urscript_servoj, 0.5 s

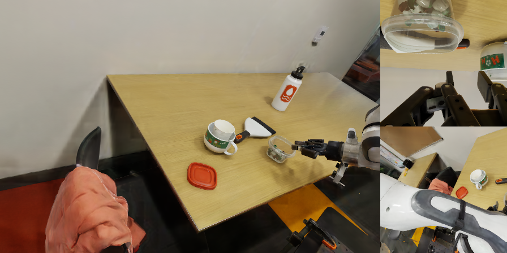R joints -16 33 -42 -137 114 109 -155, 410 -359 137, 86 8 -50, -10 100 0, 35. Camera 278 624 683, 45 -68 -58, -67 -68 28
servoj([-0.2773, 0.5686, -0.7322, -2.3968, 1.9897, 1.9049, -2.7116])
rq_move(153)

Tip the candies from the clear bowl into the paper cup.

servoj([-0.3072, 0.6691, -0.6633, -2.3316, 2.0624, 1.8877, -2.7287])
rq_move(155)
